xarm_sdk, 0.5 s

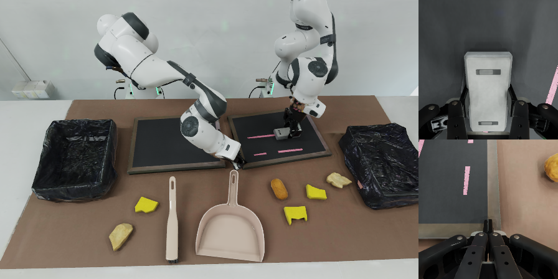R 568 100 31, -9 61 -79, 99 15 0, 0. L 414 318 31, 2 -4 -100, 99 15 1, 49. Camera 1092 -55 889, -60 1 -80, 2 100 0
right.set_servo_cartesian([568.4, 99.7, 31.4, -180.0, -38.0, 98.7])
right.set_gripper_position(4)
left.set_servo_cartesian([413.5, 317.9, 30.8, 179.3, 2.6, 98.4])
left.set_gripper_position(472)

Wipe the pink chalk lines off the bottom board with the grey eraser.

right.set_servo_cartesian([568.4, 98.6, 25.5, -179.9, -37.7, 98.7])
right.set_gripper_position(0)
left.set_servo_cartesian([422.0, 246.0, 24.8, 179.6, 1.9, 98.9])
left.set_gripper_position(84)
